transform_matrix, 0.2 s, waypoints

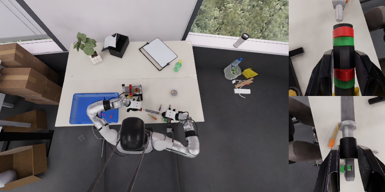R 170 -193 128, 21 70 -68, 97 -22 7, 21. L 210 6 131, -10 -49 -86, -98 20 0, 25. Camera 19 -43 1053, 30 0 -95, 3 -100 1
right matrix: 0.101 0.973 0.208 0.170 0.679 -0.220 0.700 -0.193 0.727 0.071 -0.683 0.128; gripper: 0.021
left matrix: -0.171 -0.980 -0.105 0.210 -0.847 0.200 -0.492 0.006 0.503 0.005 -0.864 0.131; gripper: 0.025

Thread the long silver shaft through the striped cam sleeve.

right matrix: 0.082 0.972 0.218 0.170 0.684 -0.214 0.697 -0.190 0.725 0.092 -0.683 0.126; gripper: 0.006
left matrix: -0.170 -0.980 -0.105 0.210 -0.848 0.200 -0.491 0.006 0.502 0.005 -0.865 0.131; gripper: 0.011
